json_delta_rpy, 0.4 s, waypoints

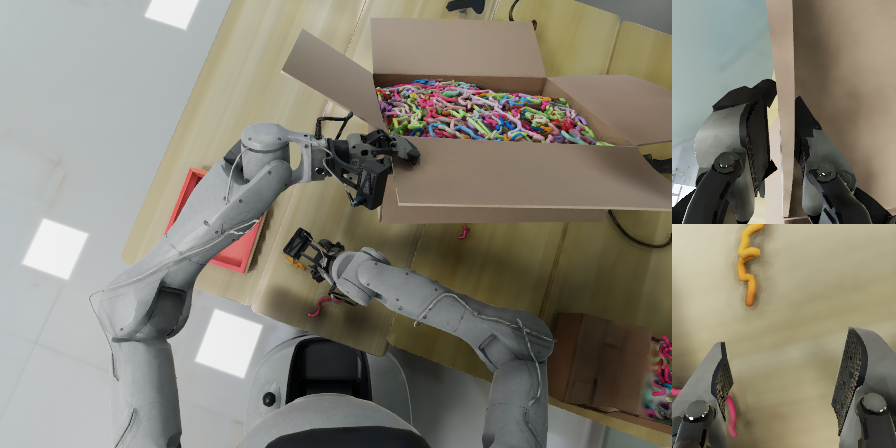R 385 44 99, 22 43 -88, 83 -55 -6, 61. L 526 -127 471, 7 -99 -12, -63 5 -77, 6. Camera 295 6 1123, 17 -1 -99, 1 -100 1

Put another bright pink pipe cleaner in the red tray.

{"right": {"position": {"x": 59.9, "y": -197.0, "z": -53.6}, "rotation": {"roll": -0.1, "pitch": -1.7, "yaw": -29.0}, "grip": 0.52}, "left": {"position": {"x": -0.1, "y": 0.0, "z": 0.0}, "rotation": {"roll": 0.0, "pitch": -0.1, "yaw": 0.0}, "grip": 0.00}}
